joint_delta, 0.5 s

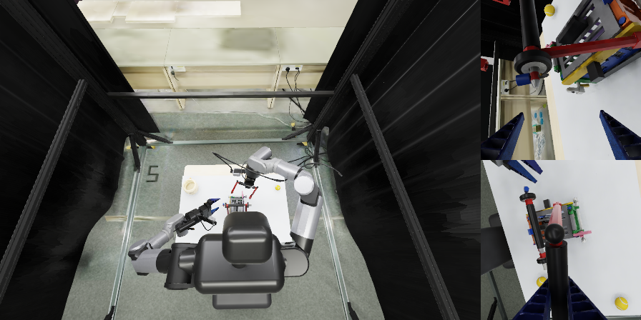R joints -111 -46 101 -79 50 -69 59, 378 -52 327, -20 26 -94, 94 -21 -25, 18. L joints -6 59 -48 -97 -10 -18 118, 313 132 145, 47 -77 -43, -51 16 -84, 85. Camera 40 -1 1440, 42 -1 -91, -2 -100 1

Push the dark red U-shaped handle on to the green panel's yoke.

R483642522481686537607482 L500500500501500500500501
